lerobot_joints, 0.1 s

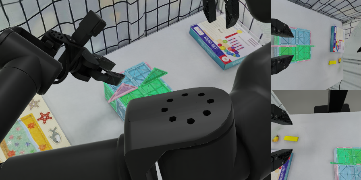R joints -115 -51 117 -111 -32 54 83, 382 -235 263, -34 0 -94, 94 0 -34, 65. L joints -72 57 -85 -105 42 24 -46, 440 75 192, 1 -71 -70, -100 1 -2, 49. Camera -108 381 872, 53 -36 -77, -56 -83 0
{"right_j1.pos": -115.3, "right_j2.pos": -50.6, "right_j3.pos": 117.0, "right_j4.pos": -111.5, "right_j5.pos": -31.9, "right_j6.pos": 54.4, "right_j7.pos": 83.4, "right_grip.pos": 60, "left_j1.pos": -71.8, "left_j2.pos": 56.7, "left_j3.pos": -84.6, "left_j4.pos": -105.2, "left_j5.pos": 41.9, "left_j6.pos": 23.5, "left_j7.pos": -45.6, "left_grip.pos": 45}

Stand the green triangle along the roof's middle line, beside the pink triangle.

{"done": true}
